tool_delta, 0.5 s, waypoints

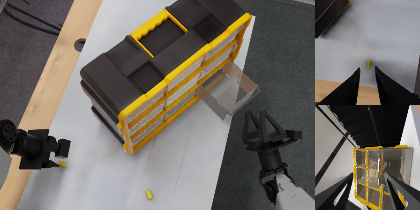R 260 965 364, -31 -43 85, -30 89 34, 75. L -271 1024 262, 41 91 -4, -11 0 -99, 35. Camera 1077, 0 93 38, 100 0 0

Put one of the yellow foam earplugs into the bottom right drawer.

R500500500500500500499 L486506540499499500502
